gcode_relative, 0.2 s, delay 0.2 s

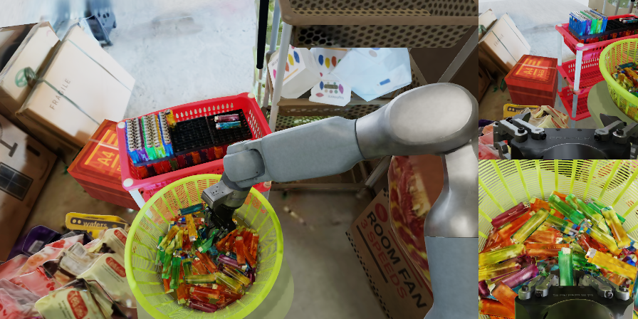R 412 64 573, -17 39 -91, 91 41 0, 21. L 298 456 720, 76 -29 -59, -37 -93 -2, 104. Camera 132 71 1378, 53 -17 -83, -31 -95 0

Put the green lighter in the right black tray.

T1 G91 G1 X0.4 Y-0.4 Z6.5 A-0.1 B0.1 C-0.4 S8.0
